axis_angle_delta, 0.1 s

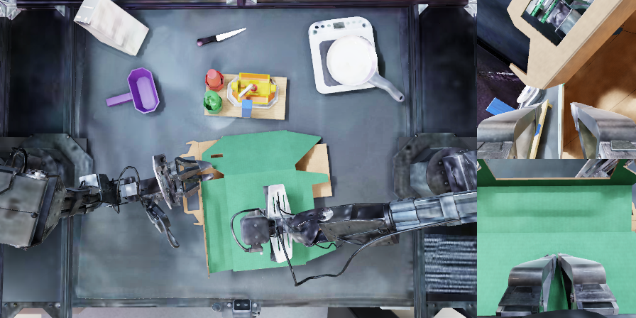R -100 -10 91, -7 67 -74, 100 9 -1, 0. L 9 77 74, 21 -98 -7, -62 -8 -78, 29. Camera 2 4 852, 4 1 -100, 0 -100 -1

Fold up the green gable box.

right position: 0.0 0.0 0.0; rotation: 0.03 0.30 0.95 0.1
left position: -0.3 -0.2 0.2; rotation: -0.73 0.60 -0.32 0.9; gripper: 3.0
